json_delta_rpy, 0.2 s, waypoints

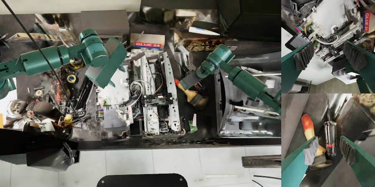R 559 -230 70, 27 -1 -96, 52 -84 16, 44. L 495 87 259, 1 -20 -98, 82 -56 12, 59. Camera 33 14 1331, 34 -1 -94, -3 -100 0

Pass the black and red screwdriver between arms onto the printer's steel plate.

{"right": {"position": {"x": 15.0, "y": -3.4, "z": -6.1}, "rotation": {"roll": 0.2, "pitch": -1.2, "yaw": -0.2}, "grip": 0.55}, "left": {"position": {"x": -3.7, "y": -4.5, "z": -1.6}, "rotation": {"roll": -0.5, "pitch": 0.5, "yaw": -0.1}, "grip": 0.76}}
